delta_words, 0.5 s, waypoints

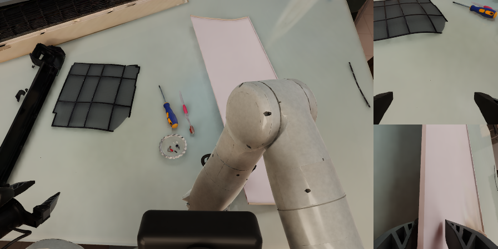R 179 801 360, 50 54 68, 65 -75 12, 22. L -379 748 259, 35 57 74, 91 -3 -41, 80. Camera 852, 0 85 53, 100 -1 0

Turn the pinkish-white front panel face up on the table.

R right 10 up 70 tipnear 3 tipleft 13 close 22
